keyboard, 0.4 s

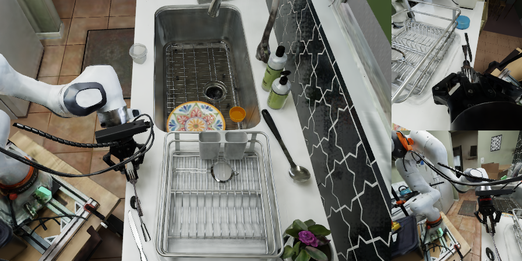R -196 884 358, 23 69 -69, -94 -1 -33, 23. Camera 965, 0 86 51, 100 0 0

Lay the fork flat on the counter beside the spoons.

> d5 f25 s2 x23
